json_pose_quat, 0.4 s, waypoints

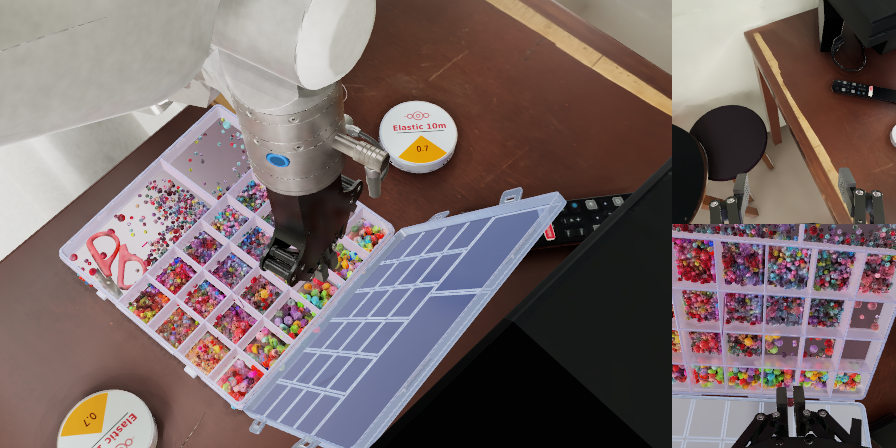R 329 -6 47, 9 1 -100, -16 99 -1, 5. L 255 441 285, 75 -29 -59, -37 -93 -1, 71. Camera 491 -169 555, -30 34 -89, 74 67 0
{"right": {"position": [0.329, -0.006, 0.047], "rotation": [0.044, -0.081, 0.996, 0.001], "gripper": 0.005}, "left": {"position": [0.255, 0.441, 0.285], "rotation": [0.080, 0.875, -0.170, 0.447], "gripper": 0.071}}

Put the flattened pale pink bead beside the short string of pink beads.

{"right": {"position": [0.305, 0.059, 0.047], "rotation": [0.060, -0.283, 0.956, 0.053], "gripper": 0.000}}
